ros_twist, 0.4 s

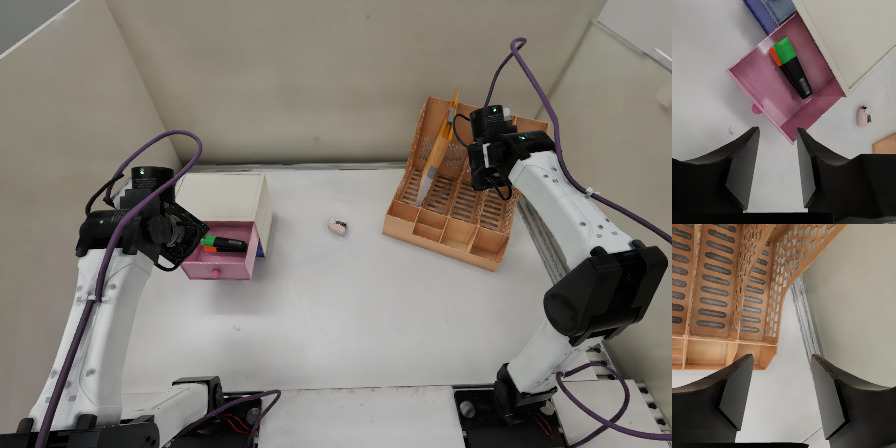R 416 -344 263, 58 -53 -61, -26 -84 48, 54. L 272 329 252, 59 25 -77, 71 -61 35, 38. Camera -124 53 795, 62 -2 -78, -3 -100 0

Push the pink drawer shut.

right_twist: {linear: {x: 0.000, y: 0.000, z: 0.000}, angular: {x: 0.00, y: 0.00, z: 0.00}}
right_gripper: {position: 0.055}
left_twist: {linear: {x: -0.089, y: 0.011, z: -0.076}, angular: {x: 0.63, y: -0.39, z: -0.99}}
left_gripper: {position: 0.037}
